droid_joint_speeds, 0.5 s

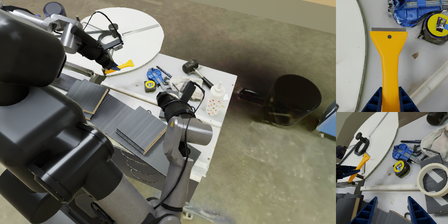R joints -1 -46 -17 -128 97 -66 106, 384 -182 222, 55 67 -50, 31 -72 -62, 38. L joints -78 72 -82 -111 64 42 50, 462 162 117, 46 -26 -85, -50 -87 0, 19. Camera -38 -477 926, 44 30 -85, 56 -83 0

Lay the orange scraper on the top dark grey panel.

[0.00, 0.00, 0.00, 0.00, 0.00, 0.00, 0.00, 0.62, 0.08, 0.40, -0.05, -0.43, 0.04, -0.17, 0.24, 1.00]
